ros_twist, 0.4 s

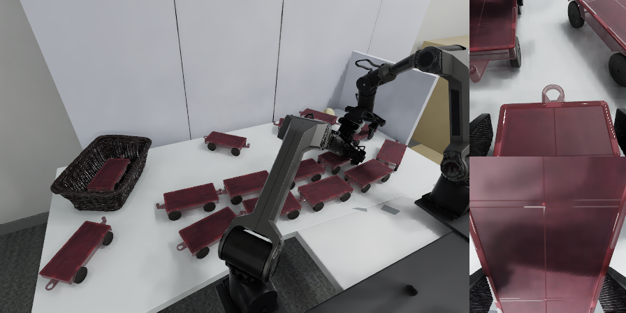R 405 -427 40, 5 -28 -96, 98 18 0, 75. L 306 -269 35, 12 -83 -55, -99 -13 -1, 93. Camera -229 435 569, 74 -33 -58, -41 -91 0

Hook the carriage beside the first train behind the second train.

right_twist: {linear: {x: -0.021, y: 0.004, z: 0.081}, angular: {x: 0.00, y: 0.00, z: 0.18}}
right_gripper: {position: 0.061}
left_twist: {linear: {x: -0.001, y: -0.001, z: 0.002}, angular: {x: 0.00, y: 0.00, z: 0.00}}
left_gripper: {position: 0.091}
